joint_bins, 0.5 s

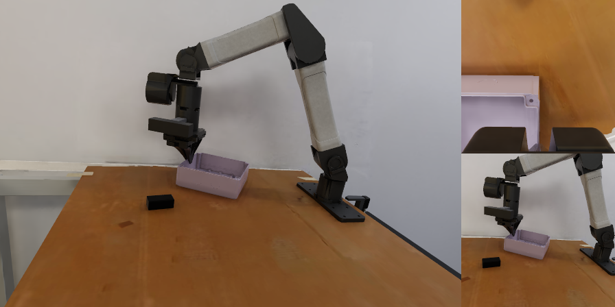R joints -17 116 88 -63 1 -77, 336 -153 47, -2 -1 -100, 87 -50 -1, 1. Camera 449 517 271, -30 -91 -28, -95 27 14

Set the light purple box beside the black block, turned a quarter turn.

128 129 129 129 128 128 0
